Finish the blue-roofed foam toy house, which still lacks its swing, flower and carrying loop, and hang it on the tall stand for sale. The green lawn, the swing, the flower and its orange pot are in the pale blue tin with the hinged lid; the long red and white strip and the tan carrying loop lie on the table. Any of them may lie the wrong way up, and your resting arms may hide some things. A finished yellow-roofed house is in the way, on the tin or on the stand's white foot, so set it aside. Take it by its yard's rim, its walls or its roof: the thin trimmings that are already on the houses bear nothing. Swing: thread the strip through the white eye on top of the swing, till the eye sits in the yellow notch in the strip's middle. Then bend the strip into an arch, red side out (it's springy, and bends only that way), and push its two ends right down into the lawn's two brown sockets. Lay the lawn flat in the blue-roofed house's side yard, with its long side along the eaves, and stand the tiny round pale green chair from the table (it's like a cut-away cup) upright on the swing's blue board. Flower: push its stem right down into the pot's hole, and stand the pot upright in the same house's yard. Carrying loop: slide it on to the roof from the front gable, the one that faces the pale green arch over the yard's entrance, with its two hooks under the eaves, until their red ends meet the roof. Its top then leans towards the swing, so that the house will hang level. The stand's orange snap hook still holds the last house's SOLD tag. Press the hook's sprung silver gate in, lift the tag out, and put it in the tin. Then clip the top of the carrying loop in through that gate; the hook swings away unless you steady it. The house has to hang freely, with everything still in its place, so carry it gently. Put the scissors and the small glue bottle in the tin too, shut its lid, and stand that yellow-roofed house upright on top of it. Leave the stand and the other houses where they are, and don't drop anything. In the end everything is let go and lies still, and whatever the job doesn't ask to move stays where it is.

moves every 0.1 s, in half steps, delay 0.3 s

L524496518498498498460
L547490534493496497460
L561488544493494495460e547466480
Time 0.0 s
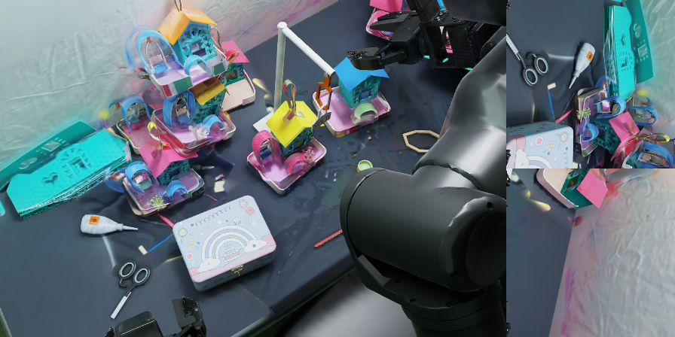C563 R551728445433556550561502579082e654683356 L456734307469559575592497540082e560677253

L542492529495496497471e524462465
L548496528495498497487
L553492535493496497495
L561488546493496495500e529464479
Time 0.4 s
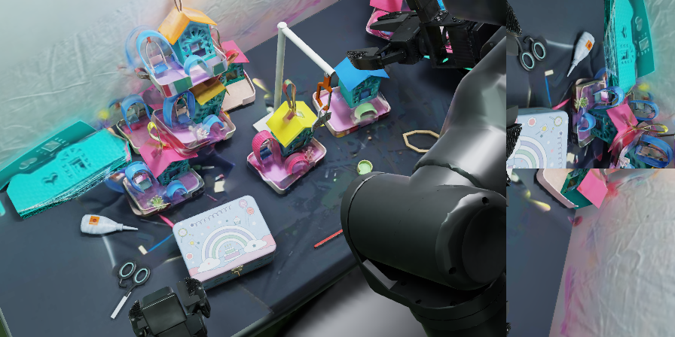C563 R551728445433556550561502579082e654683356 L465732314468562572590497543041e567673251

L540492530495496497500e506464464
L546496529495498497500
L553496535493496495500
L561492548493496495500e511476484
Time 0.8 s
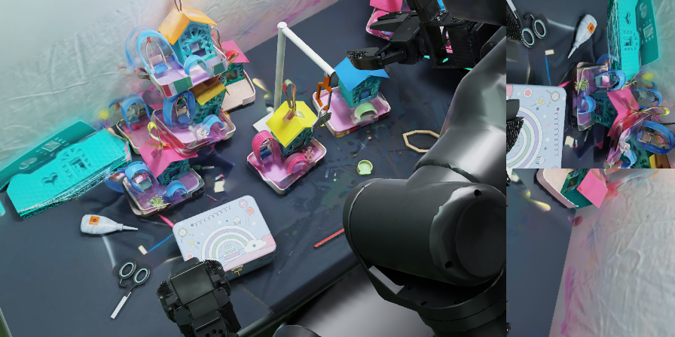C563 R551728445433556550561502579082e654683356 L473730321467565568589497546037e571668248

L540494532e493474473
L543502535495498497500
L544510543491494495500
L553508560493494493500e482512499
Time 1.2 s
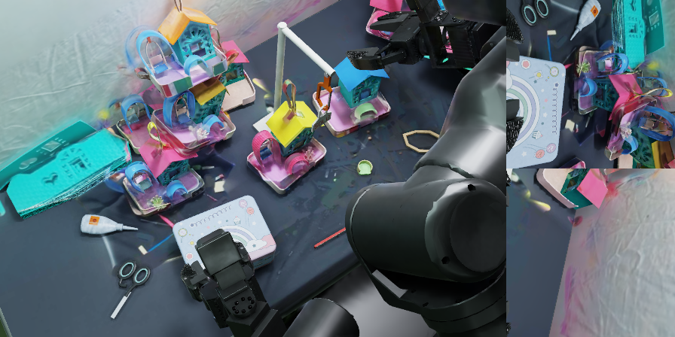C563 R551728445433556550561502579082e654683356 L484729328467569565588497548037e573664245

L532502541e471504487
L534506543497498496500
L537516546491494497500
L548514563493496495500e477540528
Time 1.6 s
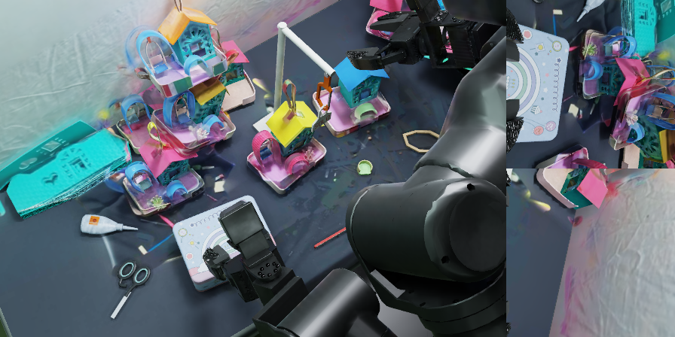C563 R551728445433556550561502579082e654683356 L491730336467573560585497552037e571664245

L531506547e474528513
L530506545497498496500
L535514549491494497500
L546514565493494495500
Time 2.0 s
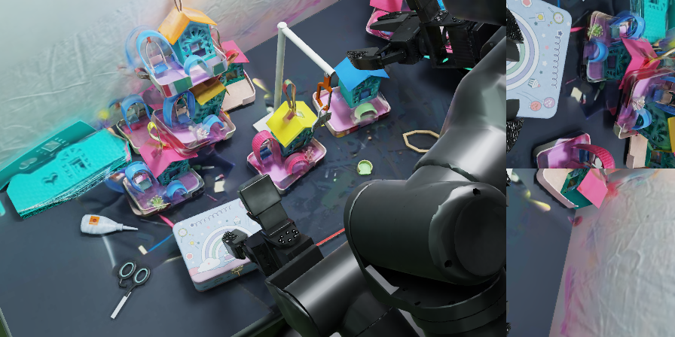C563 R551728445433556550561502579082e654683356 L498733344467577555584497555037e568670248

L533508547497496496500e488530535
L530512545495496497500e486528535
L533520547491494497500
L544518563493494495500
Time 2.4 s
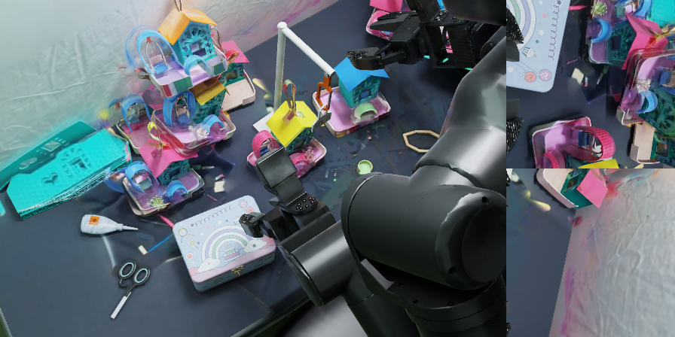C563 R551728445433556550561502579082e654683356 L505736354467580550581497558037e567677256

L528510542495496497500
L513524540495496495500e488524545
L505542542491494495500e477528555
L504544548491494495500
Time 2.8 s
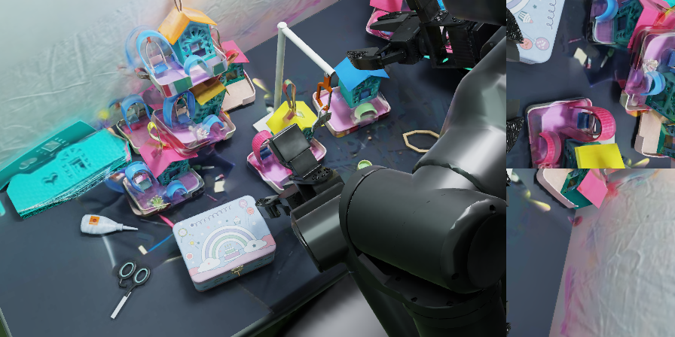C563 R551728445433556550561502579082e654683356 L512739363467583545579498561037e566683267

L498538537493494497500
L490534526495496497500
L487530519496496499500
L486522515496496499500
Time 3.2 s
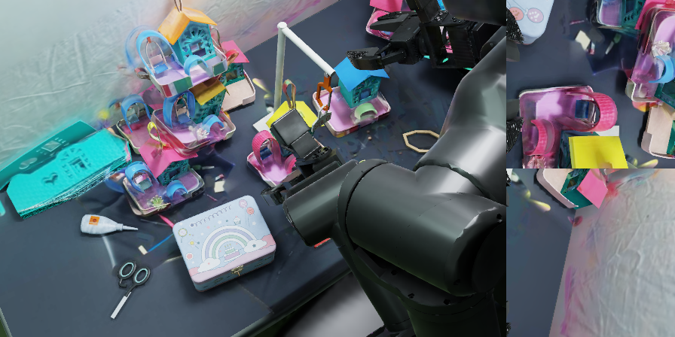C563 R551728445433556550561502579082e654683356 L513747370468586539576499564037e563687276

L492518512
L491516508
L493514505496498501500e469506499
L495510505e465508498
